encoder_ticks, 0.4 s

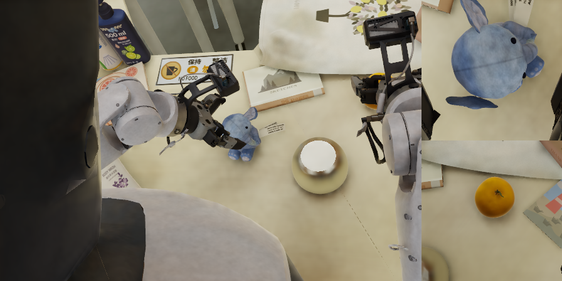R joints -88 -78 93 -127 -77 -3 64, 459 -253 200, 81 10 -57, 14 -99 3, 121. L joints 50 -56 -35 -100 45 -6 -55, 422 53 86, 32 -47 -82, -82 -58 1, 96. Camera 5 -181 852, 43 30 -85, 14 -95 -27
1042,1159,3112,604,1173,2008,2778,121,2620,1410,1644,912,2562,1977,1417,96

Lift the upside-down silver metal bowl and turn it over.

1028,1172,3075,585,1189,1981,2840,121,2607,1445,1614,841,2524,1994,1364,97
